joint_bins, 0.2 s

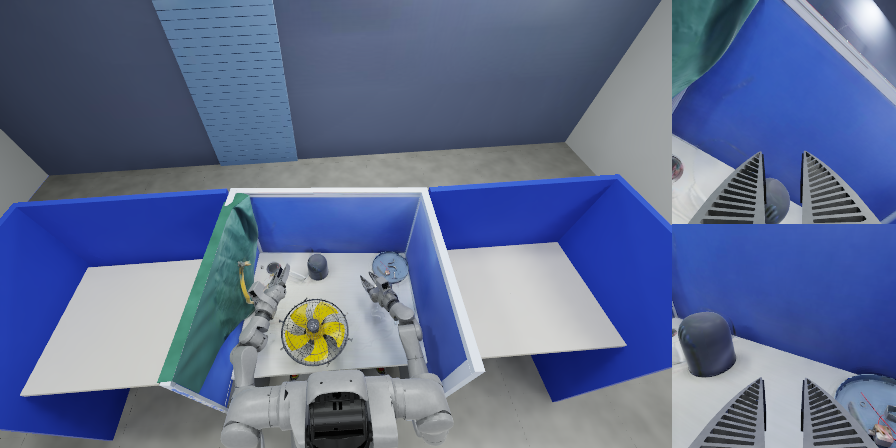R joints -85 -12 2 -115 2 -33 24, 594 -161 134, 83 36 -42, 40 -92 0, 39. L joints 95 8 -15 -136 -60 38 10, 565 216 294, 95 -23 -21, -5 -78 62, 39. Camera -115 -13 1421, 63 -1 -77, -5 -100 -3

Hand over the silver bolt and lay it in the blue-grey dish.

done
